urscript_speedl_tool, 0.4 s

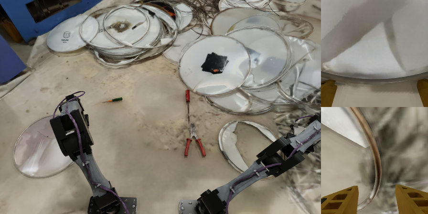R 617 875 356, -1 100 0, 96 1 -29, 42. L -387 930 463, -11 99 -5, -27 2 96, 93. Camera 945, 1 83 56, 100 -1 0

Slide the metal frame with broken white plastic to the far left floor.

speedl(in_tool([0.000, 0.000, 0.000, 0.00, 0.00, 0.00]), a=5) # right
rq_move(140) # right
speedl(in_tool([0.102, 0.004, 0.014, 0.01, -0.02, -0.03]), a=5) # left
rq_move(1) # left
